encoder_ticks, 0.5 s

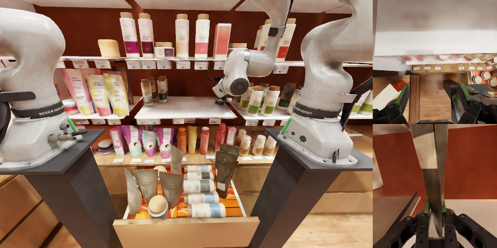R joints 92 12 -34 -160 -114 104 -3, 418 -254 727, 99 -10 -6, 11 99 2, 23. L joints 27 -86 32 -157 15 97 39, 137 683 956, 49 -1 -87, 1 -100 2, 91. Camera -427 -3 851, 89 -3 -46, -2 -100 1
3095,2189,1658,228,750,3229,2013,23,2351,1066,2416,262,2221,3152,2487,91

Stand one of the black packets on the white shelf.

3094,2208,1666,231,755,3232,2032,56,2351,1066,2416,262,2221,3152,2487,91
